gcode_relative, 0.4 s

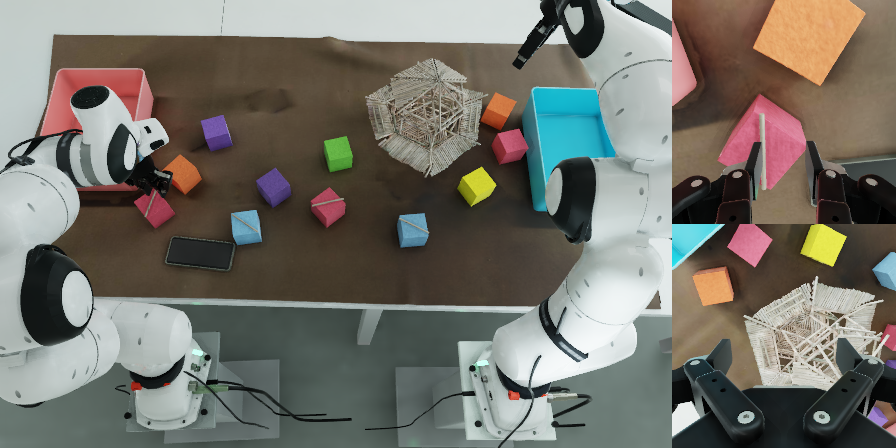R 595 -383 338, -10 22 -97, -79 58 21, 88. L 366 452 103, -5 -4 -100, -17 -98 5, 36. Camera -175 9 1197, 39 0 -92, 3 -100 1

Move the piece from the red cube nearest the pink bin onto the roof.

T2 G91 G1 X-3.0 Y6.4 Z-16.0 A0.3 B-0.3 C-0.2 S35.6
